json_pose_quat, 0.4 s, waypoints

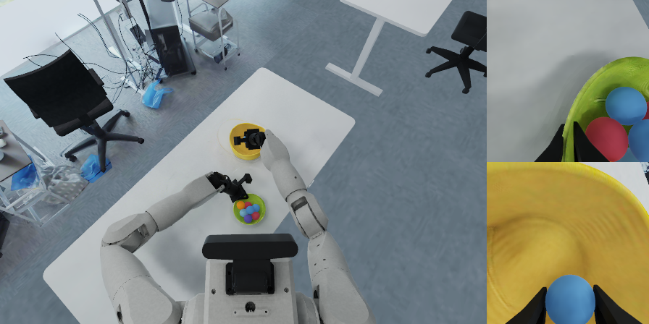R 832 -11 82, 48 40 -78, 84 7 55, 38. L 530 -3 41, -6 -63 -78, -89 -32 32, 7. Camera 37 13 1322, 47 0 -88, -1 -100 0
{"right": {"position": [0.832, -0.011, 0.082], "rotation": [0.060, 0.600, 0.728, 0.324], "gripper": 0.038}, "left": {"position": [0.530, -0.003, 0.041], "rotation": [0.297, 0.798, -0.502, 0.151], "gripper": 0.007}}

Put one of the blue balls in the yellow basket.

{"right": {"position": [0.837, -0.003, 0.069], "rotation": [0.062, 0.592, 0.735, 0.325], "gripper": 0.034}, "left": {"rotation": [0.296, 0.798, -0.502, 0.152], "gripper": 0.000}}
